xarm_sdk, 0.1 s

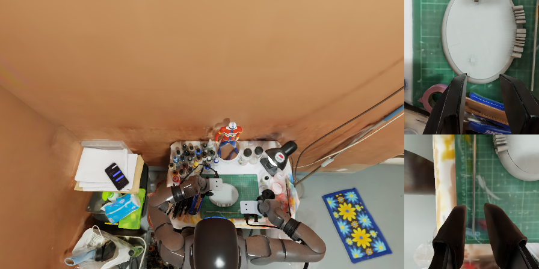R 138 -172 83, -1 37 -93, 100 -4 -3, 18. L 235 -9 85, -4 -46 -89, -100 3 4, 30. Camera 41 38 1110, 43 -1 -90, -3 -100 -1
right.set_servo_cartesian([138.0, -171.8, 82.5, -178.3, -21.7, 87.2])
right.set_gripper_position(182)
left.set_servo_cartesian([235.4, -9.2, 84.7, 177.6, -27.2, -90.4])
left.set_gripper_position(308)

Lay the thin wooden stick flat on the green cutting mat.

right.set_servo_cartesian([145.8, -182.2, 80.4, -178.4, -20.7, 85.3])
right.set_gripper_position(191)
left.set_servo_cartesian([240.9, -13.0, 93.4, 179.3, -27.9, -91.6])
left.set_gripper_position(317)
